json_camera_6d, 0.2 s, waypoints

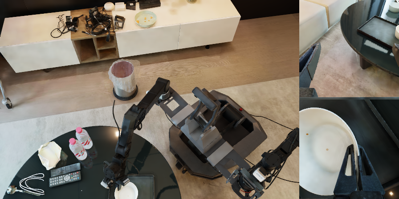R -162 457 1180, -10 92 38, -77 -31 55, 3. L 369 382 950, -78 60 -19, -62 -68 39, 100. Camera 1278, 0 -55 -83
{"right": {"position": [-0.162, 0.457, 1.180], "rotation": [-0.624, 0.240, -0.743, -0.775, -0.312, 0.550], "gripper": 0.003}, "left": {"position": [0.369, 0.382, 0.950], "rotation": [-0.107, -0.424, -0.899, -0.619, -0.679, 0.394], "gripper": 0.100}}

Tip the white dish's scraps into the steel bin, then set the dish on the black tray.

{"right": {"position": [-0.160, 0.457, 1.183], "rotation": [-0.624, 0.242, -0.743, -0.775, -0.312, 0.550], "gripper": 0.028}, "left": {"position": [0.369, 0.382, 0.950], "rotation": [-0.107, -0.424, -0.899, -0.619, -0.679, 0.394], "gripper": 0.100}}
